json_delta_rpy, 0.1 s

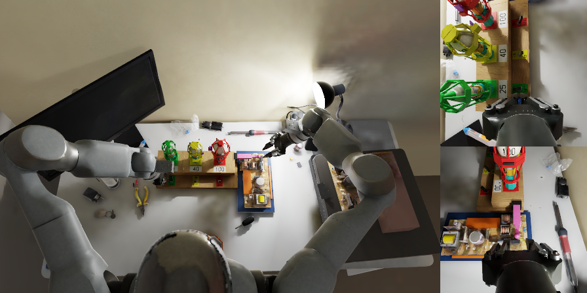R 552 -264 86, 1 51 -86, 100 -3 0, 33. L 449 133 94, 22 -17 -96, -97 3 -22, 8. Camera -20 -39 1305, 44 -3 -90, -2 -100 2

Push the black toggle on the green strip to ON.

{"right": {"grip": 0.34}, "left": {"position": {"x": -3.0, "y": 13.0, "z": 16.6}, "rotation": {"roll": 0.0, "pitch": 0.3, "yaw": 0.1}, "grip": 0.48}}
